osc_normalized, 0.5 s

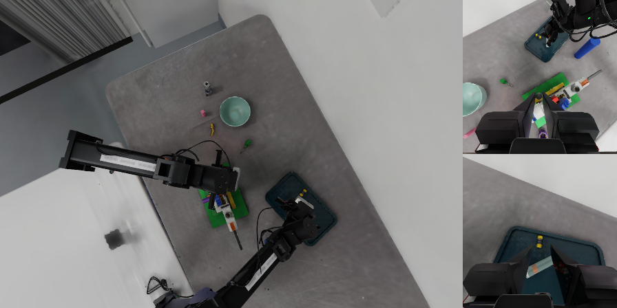R 610 -209 61, 67 26 -69, 43 -90 7, 35. L 402 -19 196, 39 -32 -86, -60 -80 2, 12. Camera 413 -17 936, 5 10 -99, 88 -47 0

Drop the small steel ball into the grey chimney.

[0.000, 0.000, 0.000, 0.000, 0.000, 0.000, 0.18, -0.171, -0.277, -0.093, -0.055, -0.072, -0.223, 1.00]
